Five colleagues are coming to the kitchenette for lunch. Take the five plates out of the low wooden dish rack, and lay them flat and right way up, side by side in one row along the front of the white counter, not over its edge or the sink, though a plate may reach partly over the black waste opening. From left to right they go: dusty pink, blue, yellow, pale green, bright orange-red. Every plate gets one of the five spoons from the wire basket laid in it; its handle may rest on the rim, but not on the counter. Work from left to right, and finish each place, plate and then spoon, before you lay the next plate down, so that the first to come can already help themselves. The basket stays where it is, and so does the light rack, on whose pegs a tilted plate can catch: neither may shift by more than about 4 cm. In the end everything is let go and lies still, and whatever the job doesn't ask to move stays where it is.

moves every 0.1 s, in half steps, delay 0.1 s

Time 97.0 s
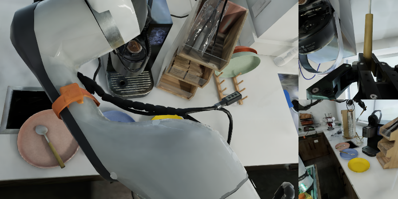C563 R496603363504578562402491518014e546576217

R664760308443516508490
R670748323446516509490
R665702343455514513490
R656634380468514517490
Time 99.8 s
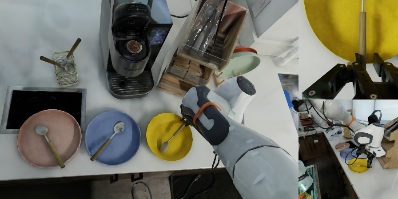C563 R591706321488599498427492567027e566579225

R503496514
R502496504
R499496498
R497496495
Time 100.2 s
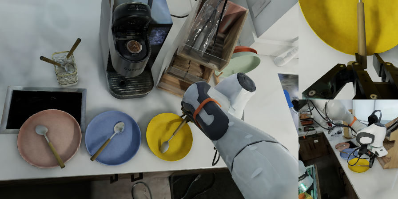C563 R592706325488599500426491567027e567580227

R496496493
R496496493
R496496493
R496496493
R496496493
R496496493
R498496492
R498496492
R498496492
R498498492
R499498494
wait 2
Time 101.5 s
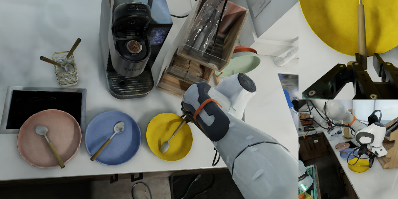C563 R592705324488599499426491567027e567580227

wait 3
R503482501
R504462500
R506434499500502500500
R512414500503504501500
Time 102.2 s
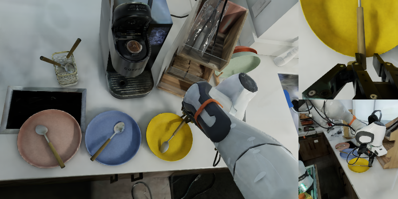C563 R591703323487599499426491567027e567579225

R538392516513516507500
R564380529521526514500
R599384551530536522504
R624392569538542527500
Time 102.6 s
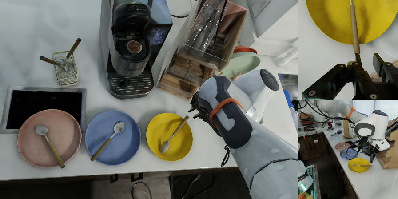C563 R597685326481598511435479573028e568575218

R644410583540542528500
R651424593540542528500
R652436603541542525491
R656446613541540525491
